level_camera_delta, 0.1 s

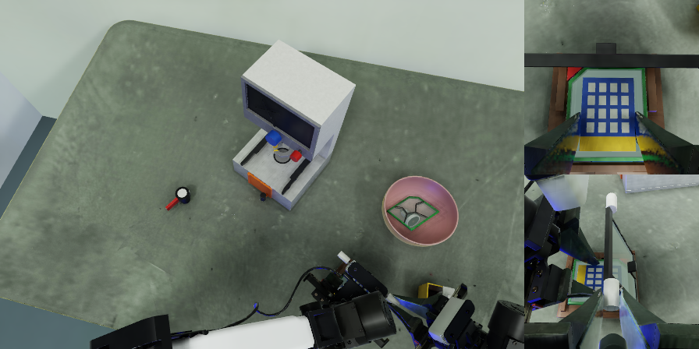R 231 697 70, -61 58 54, 69 7 72, 12. L 166 763 89, 35 86 38, 73 1 -69, 43. Camera 787, -1 91 42, 100 1 0

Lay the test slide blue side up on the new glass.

R500500500500500500494 L499501500500500500513
